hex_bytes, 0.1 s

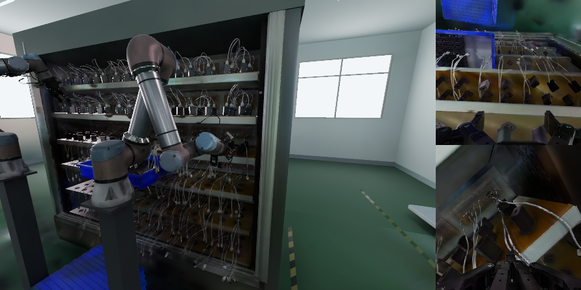R 49 224 943, 32 36 88, 63 61 -48, 0. L -1113 -69 1293, 18 87 45, -94 2 34, 87. Camera 295, 0 19 98, 100 0 0

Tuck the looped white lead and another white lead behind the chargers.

79E8837B87FF8057DE864800800800800800800007
